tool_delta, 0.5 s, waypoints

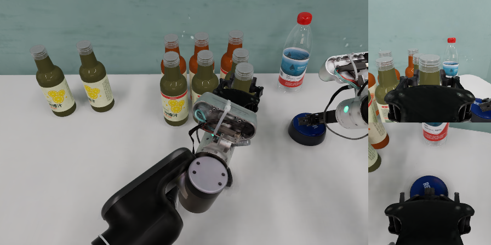R 279 529 489, -10 77 63, 99 0 15, 0. L 99 407 482, 36 0 93, 93 1 -36, 36. Camera 588, -3 73 68, 100 4 0

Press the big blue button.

R501499500501501500500 L485504503500500500464
